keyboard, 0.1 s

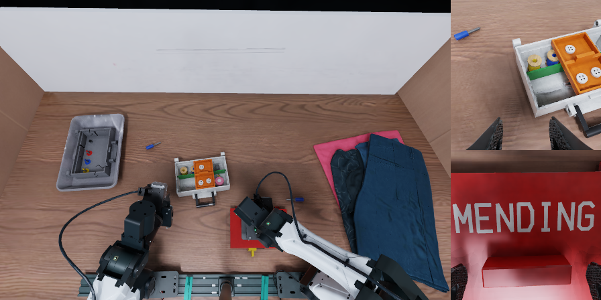R 127 826 127, 4 98 19, 100 -4 0, 83. L -182 728 203, 10 59 80, 99 2 -14, 32. Camera 876, 1 89 45, 100 -1 0

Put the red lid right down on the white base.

R> x3
